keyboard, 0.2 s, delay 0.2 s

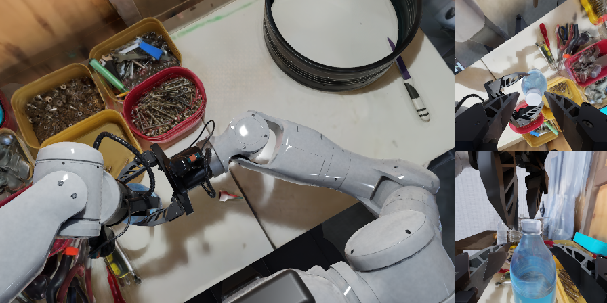R -180 781 81, -87 0 -49, -49 0 87, 77. L -178 727 70, 1 100 4, -100 1 1, 47. Camera 994, 0 97 22, 100 0 0

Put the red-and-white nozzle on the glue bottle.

R> d41 f18 w13 i1 e3 l5 x9 L> r13
